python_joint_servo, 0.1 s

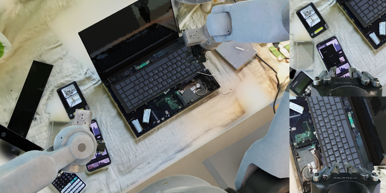R joints -110 -43 30 98 65 -5 -22, 435 -382 76, 18 16 -97, 94 -32 12, 17. L joints -34 -56 83 -119 -142 34 -58, 350 34 106, 13 -11 -99, -64 -77 0, 31. Camera 101 11 1225, 25 -17 -95, -55 -83 0
right.servo_j([-1.915, -0.752, 0.529, 1.707, 1.126, -0.082, -0.387])
right.gripper.move(0.017)
left.servo_j([-0.591, -0.982, 1.450, -2.078, -2.484, 0.599, -1.005])
left.gripper.move(0.031)

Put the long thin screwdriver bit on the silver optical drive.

right.servo_j([-1.954, -0.785, 0.600, 1.726, 1.096, -0.089, -0.387])
left.servo_j([-0.618, -0.862, 1.469, -2.138, -2.437, 0.652, -0.973])
left.gripper.move(0.032)
